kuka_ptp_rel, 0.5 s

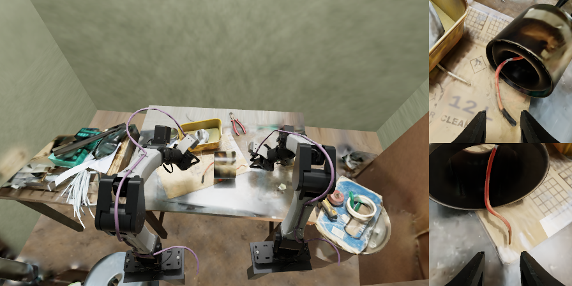R joints -10 111 67 -46 -44 -86, 350 -175 72, 14 68 -72, 97 -22 -3, 27. L joints -8 93 59 -28 39 30, 348 74 134, 27 -67 -69, -78 -57 25, 27. Camera -132 20 933, 57 -3 -82, -6 -100 0

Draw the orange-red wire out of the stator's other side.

R: PTP_REL {A1 -0.61, A2 -0.97, A3 1.85, A4 -3.36, A5 0.00, A6 -0.87}
R: GRIP(28.0)
L: GRIP(27.5)
